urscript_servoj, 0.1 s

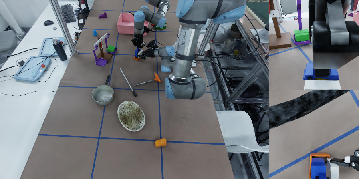R joints 23 -38 88 -98 106 194, 378 32 102, 0 0 -100, -86 52 0, 13. L joints -4 -115 -86 -155 -46 -39, 353 48 60, 73 -44 -53, -52 -85 0, 54. Camera 366 1136 1015, 2 -59 -81, -100 -4 0
servoj([0.4088, -0.6586, 1.5287, -1.7182, 1.8439, 3.3835]) # right
rq_move(217) # right
servoj([-0.0663, -2.0149, -1.5055, -2.7075, -0.8030, -0.6869]) # left
rq_move(98) # left

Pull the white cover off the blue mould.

rq_move(255) # right
servoj([-0.0240, -1.9748, -1.5305, -2.7213, -0.7604, -0.6906]) # left
rq_move(215) # left
